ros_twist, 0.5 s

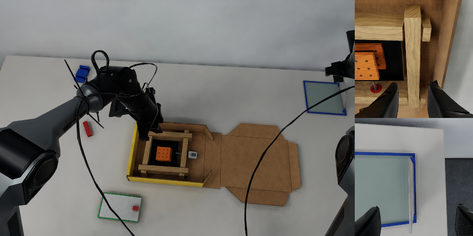R 522 -477 145, 33 -33 -89, -2 -94 34, 59. L 364 45 85, -1 -34 -94, 100 -2 0, 24. Camera 14 -31 821, 45 3 -89, 6 -100 0

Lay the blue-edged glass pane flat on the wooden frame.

right_twist: {linear: {x: 0.010, y: -0.014, z: -0.044}, angular: {x: -0.02, y: 0.01, z: 0.00}}
right_gripper: {position: 0.043}
left_twist: {linear: {x: 0.000, y: 0.000, z: 0.000}, angular: {x: 0.00, y: 0.00, z: 0.00}}
left_gripper: {position: 0.024}
